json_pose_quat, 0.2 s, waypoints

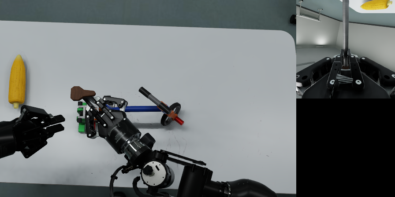R 402 127 254, 73 67 -14, -68 69 -22, 12. L 328 188 296, 40 -73 -56, 64 -21 73, 24. Camera 158 -27 1044, 30 0 -95, 1 -100 0
{"right": {"position": [0.402, 0.127, 0.254], "rotation": [0.633, -0.353, 0.668, 0.168], "gripper": 0.012}, "left": {"position": [0.328, 0.188, 0.296], "rotation": [0.469, 0.779, 0.416, 0.005], "gripper": 0.024}}

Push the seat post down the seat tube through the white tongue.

{"right": {"position": [0.402, 0.123, 0.237], "rotation": [0.634, -0.352, 0.668, 0.169], "gripper": 0.000}, "left": {"position": [0.327, 0.188, 0.296], "gripper": 0.025}}
